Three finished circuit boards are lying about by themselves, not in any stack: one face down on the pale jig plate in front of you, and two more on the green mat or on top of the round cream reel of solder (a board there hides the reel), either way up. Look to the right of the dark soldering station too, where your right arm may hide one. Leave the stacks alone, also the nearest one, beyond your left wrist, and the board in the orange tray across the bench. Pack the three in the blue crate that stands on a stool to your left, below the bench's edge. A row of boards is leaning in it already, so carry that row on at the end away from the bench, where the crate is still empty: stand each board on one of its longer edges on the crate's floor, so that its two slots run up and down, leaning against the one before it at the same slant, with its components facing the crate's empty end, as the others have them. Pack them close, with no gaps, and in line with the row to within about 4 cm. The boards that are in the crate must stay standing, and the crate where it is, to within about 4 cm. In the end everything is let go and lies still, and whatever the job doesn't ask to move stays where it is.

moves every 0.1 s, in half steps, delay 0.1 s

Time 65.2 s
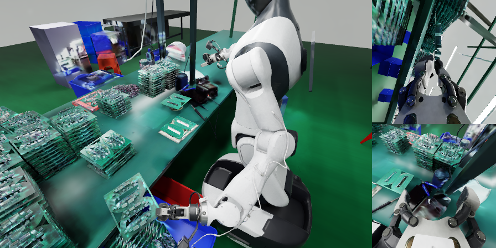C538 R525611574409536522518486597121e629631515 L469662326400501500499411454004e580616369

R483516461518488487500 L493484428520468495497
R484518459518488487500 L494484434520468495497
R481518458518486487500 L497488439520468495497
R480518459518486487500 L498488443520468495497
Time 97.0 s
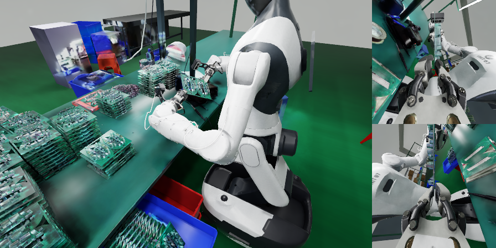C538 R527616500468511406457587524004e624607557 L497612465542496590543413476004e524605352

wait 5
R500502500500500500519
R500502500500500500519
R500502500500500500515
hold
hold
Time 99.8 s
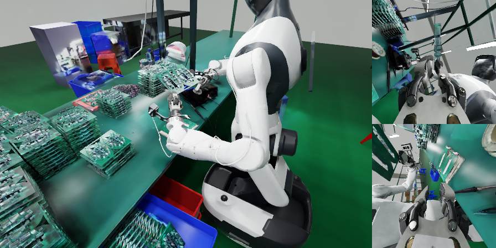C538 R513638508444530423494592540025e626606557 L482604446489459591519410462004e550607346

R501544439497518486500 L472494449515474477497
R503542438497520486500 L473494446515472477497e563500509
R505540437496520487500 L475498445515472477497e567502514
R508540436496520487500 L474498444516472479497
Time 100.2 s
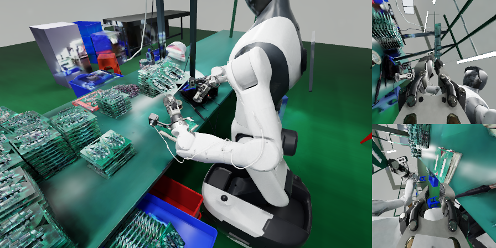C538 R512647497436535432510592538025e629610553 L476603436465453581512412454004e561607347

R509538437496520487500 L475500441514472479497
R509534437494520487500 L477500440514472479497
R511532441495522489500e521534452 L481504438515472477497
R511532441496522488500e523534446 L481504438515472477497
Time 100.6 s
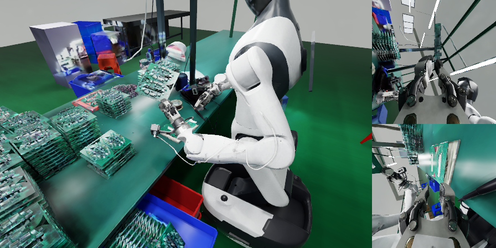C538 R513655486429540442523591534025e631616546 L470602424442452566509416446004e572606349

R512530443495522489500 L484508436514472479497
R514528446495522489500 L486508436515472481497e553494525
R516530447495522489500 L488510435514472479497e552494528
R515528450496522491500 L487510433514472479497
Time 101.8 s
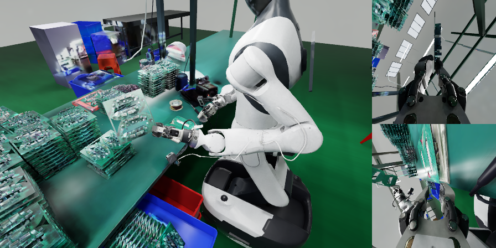C538 R517664470421545458540589522025e637624530 L463611385404474503516433427004e596601362

L510526435515472481497
L513526436514470484497e522502536
L513528436514470484497e519504538
L514530437516470483497
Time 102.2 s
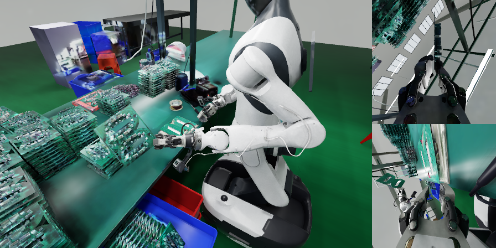C538 R517664470421545458540589522025e637624530 L466618369403490477524440424004e601600368

L517530440516472483497
L518530442516472483497
L520532441517470485497
L522534445515470486497
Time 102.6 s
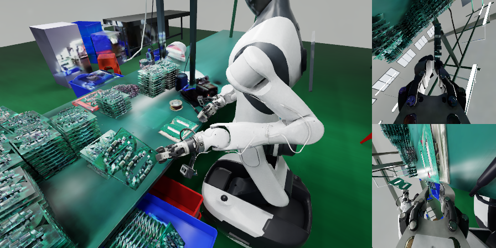C538 R517664470421545458540589522025e637624530 L469626357410507457533446423004e602601373

L523538446515470486497e493510504
L523538448515472486497e487512497
L523540453517472485497
L526542454518470487497
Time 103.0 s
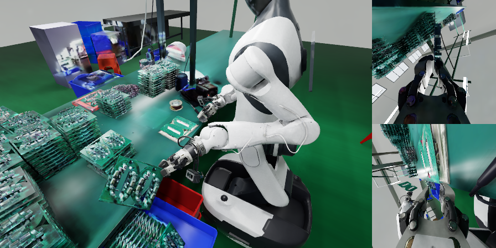C538 R517664470421545458540589522025e637624530 L475635346423524441543451424004e601604376

L527544455518470487497
L530548456518470487497
L529552459518472487497
L529554463518472487497
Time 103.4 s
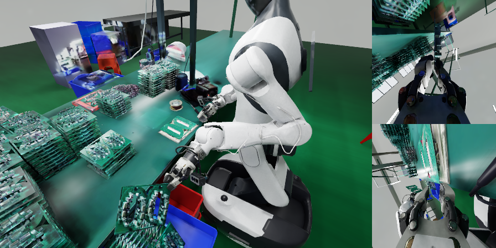C538 R517664470421545458540589522025e637624530 L481645337440540431554456428004e597609379

L530556465518470487497
L529558468518470487497
L514534479510482493497
L513534482510484493497
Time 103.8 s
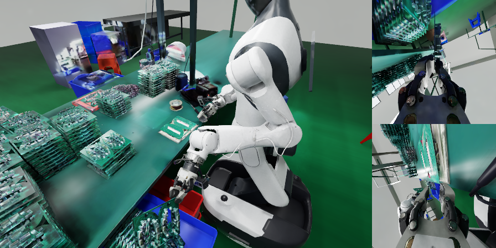C538 R517664470421545458540589522025e637624530 L487657332459555427563460434004e592614382

L523550480517478489497
L516538483512484492497
L513536485511484495497
L520554486517476489497
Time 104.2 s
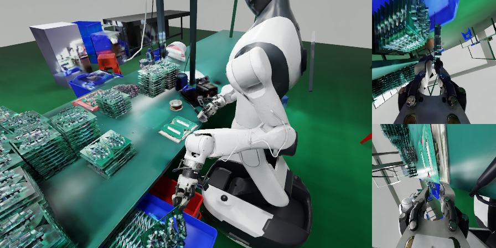C538 R517664470421545458540589522025e637624530 L490664329470563429568462438004e588617383

L513542487512482492497e470522521
L508540489511484495497e468522525
L517560494518480491497
L515550495514484493497
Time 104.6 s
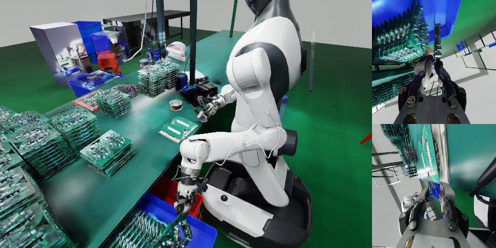C538 R517664470421545458540589522025e637624530 L494675328485573434575465444004e581621386

L502540490506488495497
L497542490505488493497e458520519
L496542491505490493497e456520524
L497524495503494496497
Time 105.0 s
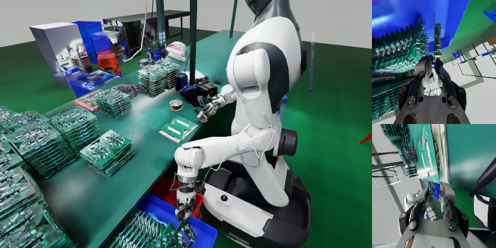C538 R517664470421545458540589522025e637624530 L495685327494578438578465448004e575624388

L491514495496498497497
L485512492494500496497
L481512494494502496497
L485508492495502498497e478508518
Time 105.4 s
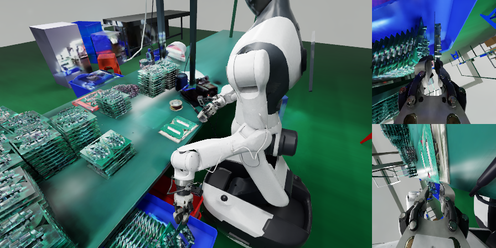C538 R517664470421545458540589522025e637624530 L493688326497578437578462450004e570626390

L488508495495502498497e481506521
L494508496
L493508495496500497497
L492504493
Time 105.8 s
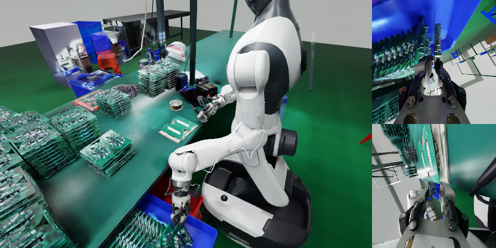C538 R517664470421545458540589522025e637624530 L491690326497576435577460450004e567627392

L490504494495500498497
L493502495e487504515
L496500496e492502515
hold
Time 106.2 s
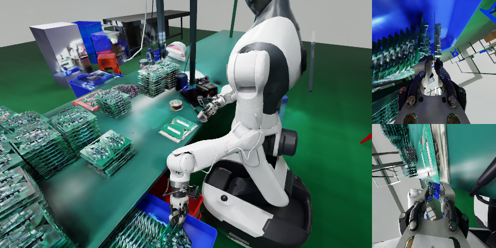C538 R517664470421545458540589522025e637624530 L489691325498575434577459451004e564628393

hold
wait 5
R499502498 L497504499
R496504497 L495508498
R494506496 L492508497
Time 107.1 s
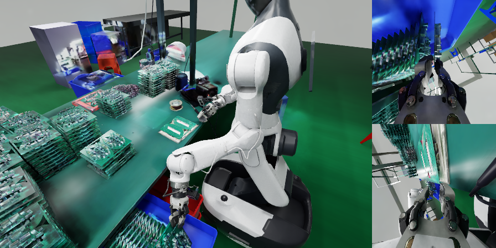C538 R516664470421545458540589521025e637624530 L489691325498574433577458451004e564628393

R496506496 L495506498
R497506495 L495506498
R497506495 L493508499
R496506496501498497500 L491508500e488502512
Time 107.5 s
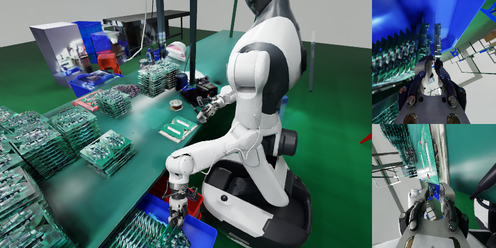C538 R515665470421545459540589521025e636625529 L489693324498574433576458451004e563628393

R498504496 L494506501e490502516
R497504495 L496508502500500500497
R497506495 L496510500
R496508496 L493510499
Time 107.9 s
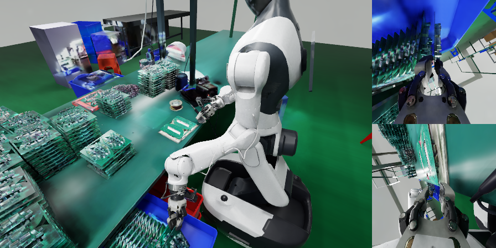C538 R514666470422546458541589522025e635625529 L487694324498574433576458451004e560628394

R497506495 L493506499
R500502496 L496506500
R503500496 L496508502
L496510502
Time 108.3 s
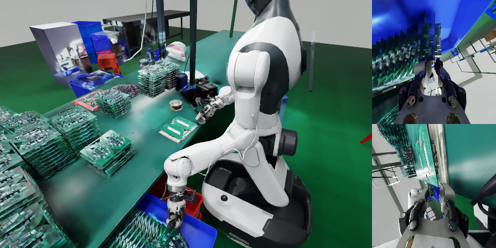C538 R514667469422546458541589522025e634626528 L486696323498574433576457451004e559629394

L496510502
L499508503e494502514
L499508503e495502516
L501512506
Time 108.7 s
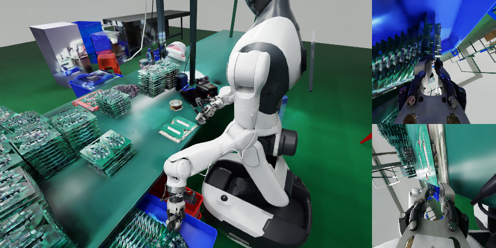C538 R514667469422546458541589522025e634626528 L486697323498574432576457451004e558629395

L501512506
L501510506
L500500500
L500500500500500500497
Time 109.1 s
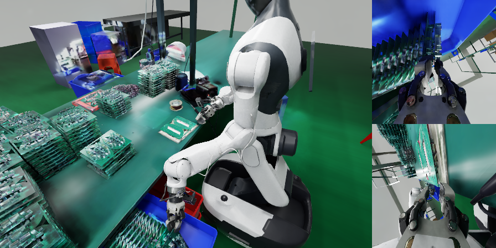C538 R514667469422546458541589522025e634626528 L486698323498573432576457451004e557629396

hold
hold
R500504500
R500508500
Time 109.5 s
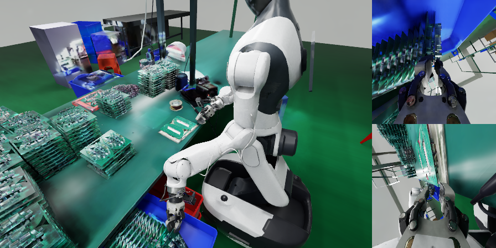C538 R514667469422546458541589522025e634626528 L485698323498573432576457451004e557629396

R500512500
R498512501
R498510501
R498510501
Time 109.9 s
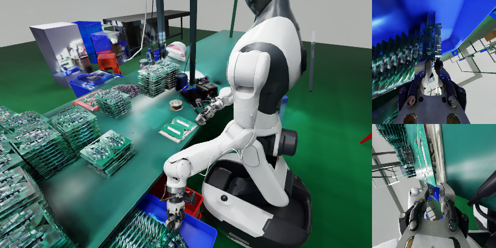C538 R514668469422546458541589522025e634626528 L486698323498573432576457451004e557629396

R498510501
R498510501
R496510502
R496510500501502502500
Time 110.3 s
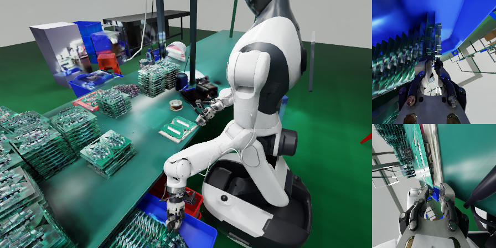C538 R514671469422546458541589522025e634626528 L486698323498573432576457451004e557629396

R497510499
R500512500
R497506499
R496502500
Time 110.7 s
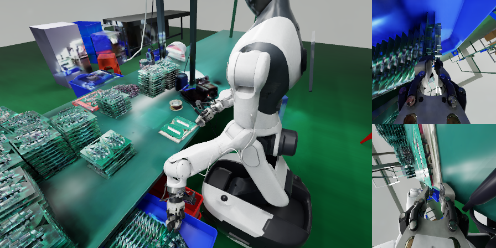C538 R514672469421545459539589522025e634626527 L486698323498573432576457451004e557629396

R500500500500500500500
R500500500
hold
hold
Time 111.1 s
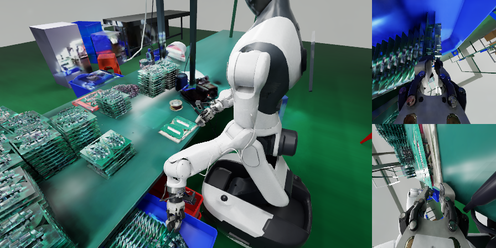C538 R514671469421545458539589522025e634626527 L486698323498573432576457451004e557629396

hold
R495498498
R492496497501500497500
R487496495
R484494495
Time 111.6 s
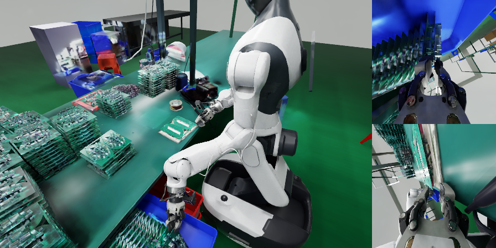C538 R513671468421546459540589522025e633627527 L486698323498573432576457451004e557629396

R486498494
R489500496
R489500496
R489500496
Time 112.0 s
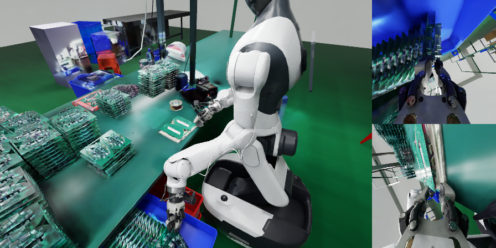C538 R510671467421546459540589522025e631628526 L486698323498573432576457451004e557629396

R489500496
R489500496
R493500499500500500475 L500500500500500500514
R497500499500500500475 L500500500500500500507
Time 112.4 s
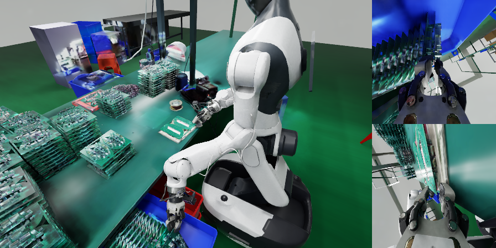C538 R509671466421546459540589522020e629628525 L486698323498573432576457451005e557629396

R498500501500500500485 L500500500500500500505
R498502501500500500488
R500502500500500500488
R501502502499500498488
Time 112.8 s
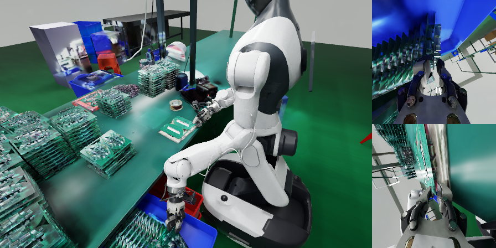C538 R508670466421545458540589522013e629629525 L486698323498573432576457451011e557629396

hold
hold
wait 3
R497480499495502509490 L497484508496502502500
R495456498492502520490 L497468517491504504500
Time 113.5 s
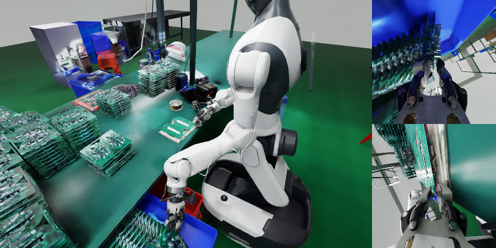C538 R508670466421545458539590521013e629628525 L486697323498573432576457452011e558629396

R494442496489502523490 L494462523492506506500
R495442498489500523491 L491462522492508506500
R490452503497498521494 L468458507496516504500
R488464508505496520500 L446460495499524503500
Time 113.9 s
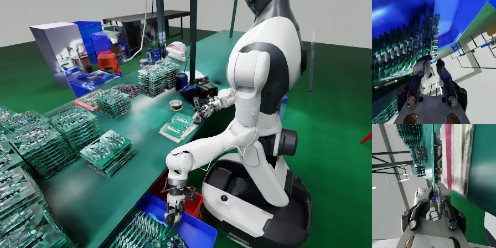C538 R507660466415530456526595515005e631628526 L484690327491569428575457450011e562628398

R487468511509496518500 L442460486498524501500
R485464510512494519500 L442460491499526503500
R483460511517492521500 L438458497502532504500
R485464510513494518497 L454464496499524503500
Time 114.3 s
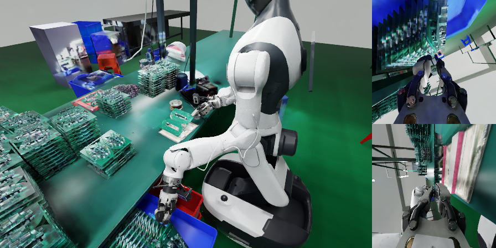C538 R505656468414525455516596522004e631627528 L474684326480569431567458439011e562628394

R485464510514494520497e493498508 L458462501498526505500
R484458512519492524497e492498511 L449458510501534506500
R478452520520492528497 L450450511500538509500
R477452520523490529497 L453450517498538510500
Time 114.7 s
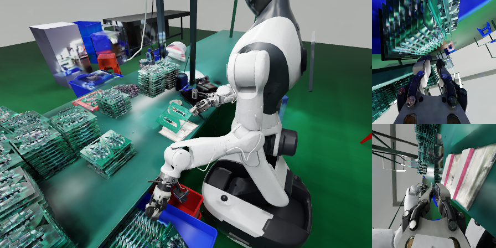C538 R503651470414519454503594534004e629626530 L464677327464569437553461425011e563628389

R478456520522490527497 L462454523498538510500
R480458519522490527497 L467454528499538512500
R482460518522490527497 L473456531497536513500
R484460517522490527497 L477456534497536513500
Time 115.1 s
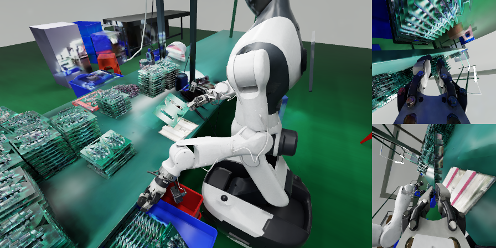C538 R498643475414511450481584550004e625624536 L454667332440565452532464412011e570625382

R484460517522490527497 L482456540498536514530
R484462517522490527497 L485456541498536514529
R485462519521490525497 L491460545497536513520
R487464518521492525497e485494510 L494458546497536513500
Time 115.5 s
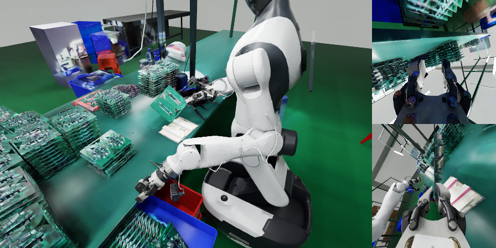C538 R496637479416505446464570561004e622622540 L450658341424557470511466407038e576622378

R487464518522490527497e487496509 L497458548498536514500
R486464516522490527497 L500458549498536514500
R485464519522490527497 L504460554496534515500
R487466518522490527497 L505460555496534515500
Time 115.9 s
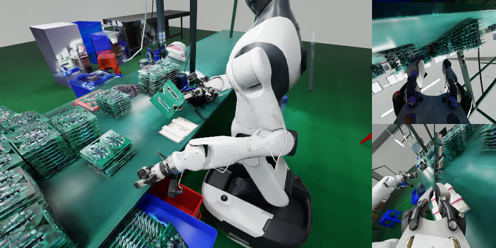C538 R493631482420500440449552569004e619621543 L449650352413548491491465407040e582617373

R487468520522492527497 L510464560498536514500
R488468517521490525497 L512462561496536515500
R490470516521490525497 L517464561496536515500
R490470516522490527497 L518466563496536515500
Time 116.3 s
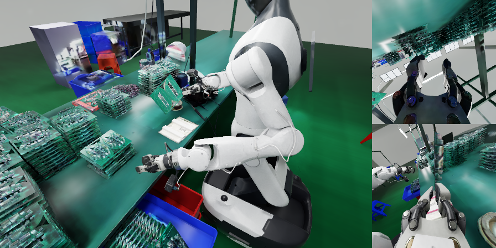C538 R491627486424497435438531572004e615619546 L451642364408538513472461412040e587612369

R492474515522490527497 L520468564496536515500
R492474515521490525497 L521468565496536515500
R495482509512494514497 L514482538497520508500
R496480506512492516497e488500499 L517482539497520508500e504492494
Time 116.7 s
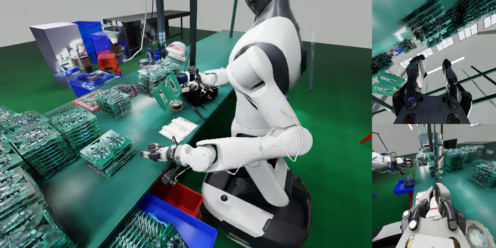C538 R490624489428496430430510571004e612617548 L454635375410529532457456421040e589608364

R496480506518490522497 L523472556497530513500
R495480507511494517497 L515480539498520510500
R496482506512494516497 L518482540498520510500
R498484505517490521497 L523476556497530513500
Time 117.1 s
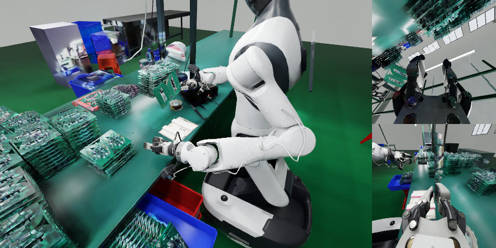C538 R489622491432495427427494568004e609616548 L457631384414523546449450430040e590606361

R497484504510492515497 L518484540497522508500
R497486504512492514497 L520486539495522509500
R501486502519488520497e478478520 L528478556496530515500
R498484505521488525497e476474523 L531474563495534518500
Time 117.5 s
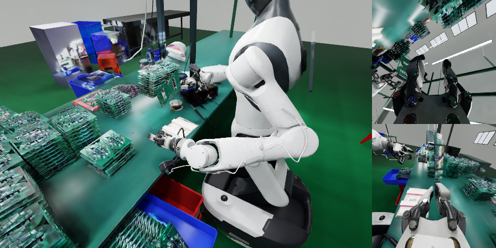C538 R488620493437495423425478563004e606615550 L462626394423517561442444441040e589603357

R496486506523488524497 L533478562495534516500
R498490505523488524497 L532482560495534516500
R500488504521488525497 L532482560495536516500
R499490503520488523497 L531484558495534516500
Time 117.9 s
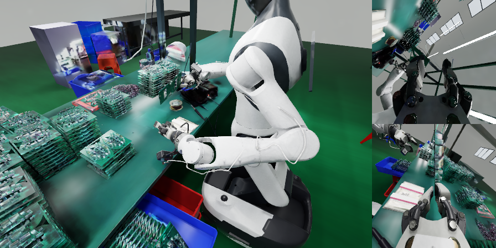C538 R488619495443498418427455551004e602610553 L468621406438510578437435458040e584601352

R499490503520488523497 L529484559495534516500
R500490500520488523497 L527486558495534516500
R500492500520488523497 L523486556494534519500
R502494499520488523497e480474514 L520488555494534519500
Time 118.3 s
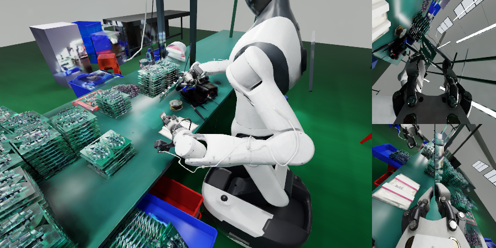C538 R487618496449502414433436538004e598607555 L474618418458508590437426477040e577600346

R502494499520488523497 L517490552493534517500
R502496499515492513497 L509494531496520511500
R502496499512494512497 L504496527496518511500e463510498
R503498496513492513497 L503498530495520512500
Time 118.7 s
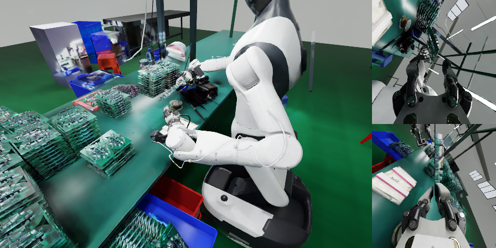C538 R487618496454507412441423525004e595603557 L477617426475508596442419492040e567600342

R503498496512490514497 L502494530496520511500
R501496497506494508497 L501496520498512505500
R501498497505496506497 L499500516498510505500
R503498496508496507497 L496500515496512506500
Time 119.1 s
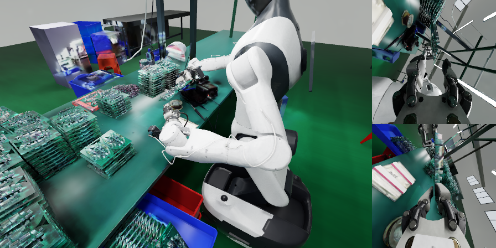C538 R487618497456509410446417517004e594602558 L478617431485509598447415500040e560601341

R503498496507494505497 L496498515496512506500
R503496496505494506497 L497498513498508505500
R501498497505496506497 L497500513498508505500
R502498495504496504497 L497500513498508505500
